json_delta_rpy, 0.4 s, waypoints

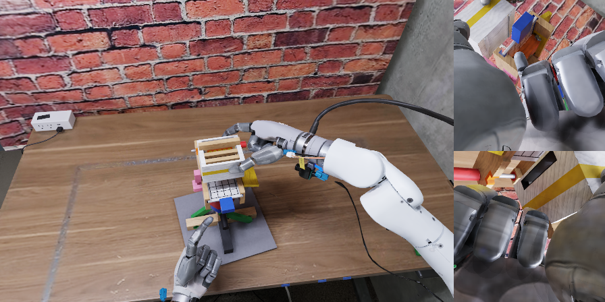R 490 -17 312, -4 71 -70, -100 -3 2, 75, tips -68 -125 232, -69 -218 231, -26 -147 133, -5 -150 127, 11 -158 120. L 366 61 223, 32 -62 72, 67 -39 -63, 58, tips -80 135 218, -79 204 218, -34 149 119, -14 153 120, 4 157 115. Camera 41 66 873, 64 -10 -76, -15 -99 0

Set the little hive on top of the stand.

{"right": {"position": {"x": 0.5, "y": -0.1, "z": -10.0}, "rotation": {"roll": 0.0, "pitch": 0.4, "yaw": 0.2}, "grip": 0.35, "thumb": {"thumb_x": 0.0, "thumb_y": 0.1, "thumb_z": 0.0}, "index": {"index_x": 0.0, "index_y": -0.1, "index_z": 0.0}, "middle": {"middle_x": 0.0, "middle_y": -0.1, "middle_z": -0.1}, "ring": {"ring_x": 0.0, "ring_y": 0.1, "ring_z": 0.1}, "little": {"little_x": 0.0, "little_y": -0.1, "little_z": -0.1}}, "left": {"position": {"x": -0.2, "y": -0.2, "z": -0.2}, "rotation": {"roll": 0.1, "pitch": 0.0, "yaw": -0.1}, "grip": 0.64, "thumb": {"thumb_x": 0.1, "thumb_y": 0.6, "thumb_z": 0.0}, "index": {"index_x": 0.2, "index_y": -0.5, "index_z": 0.0}, "middle": {"middle_x": 0.1, "middle_y": -0.1, "middle_z": 0.2}, "little": {"little_x": 0.0, "little_y": 0.1, "little_z": -0.1}}}
